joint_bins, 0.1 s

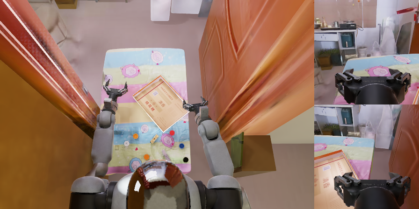R joints -73 67 18 101 24 -33 6, 544 -225 101, 82 13 -57, 15 -99 -1, 102. L joints 63 -82 -30 -74 -5 5 7, 664 220 96, 95 -13 -27, -14 -99 -1, 102. Camera 14 11 1418, 35 -2 -94, -1 -100 2

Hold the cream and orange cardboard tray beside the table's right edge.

129 130 128 130 129 120 131 156 128 128 128 128 128 128 128 255
